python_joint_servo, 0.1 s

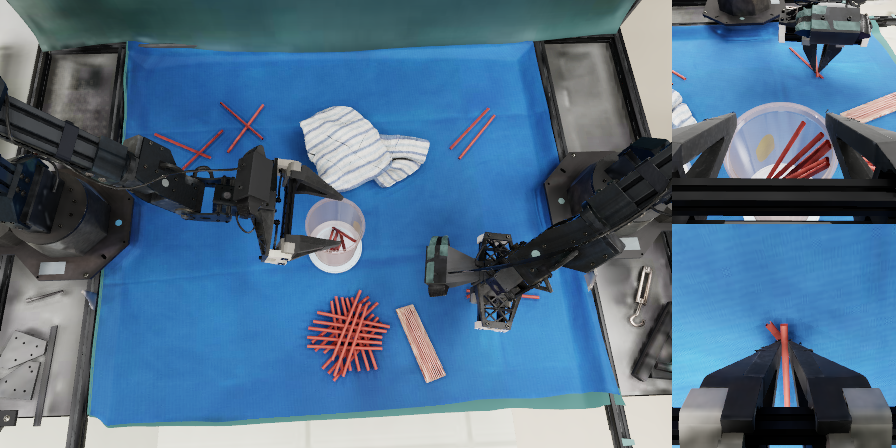R joints 32 5 46 -1 39 42, -143 -232 18, 1 0 -100, 99 -16 1, 3. L joints -6 5 51 -1 -42 0, -49 18 155, -10 -96 -25, -99 10 1, 67. Camera -271 28 795, 32 -2 -95, -4 -100 1
right.servo_j([0.561, 0.093, 0.795, -0.009, 0.687, 0.726])
right.gripper.move(0.003)
left.servo_j([-0.109, 0.081, 0.895, -0.015, -0.727, 0.002])
left.gripper.move(0.067)

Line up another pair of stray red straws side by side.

right.servo_j([0.561, 0.093, 0.796, -0.009, 0.686, 0.726])
right.gripper.move(0.000)
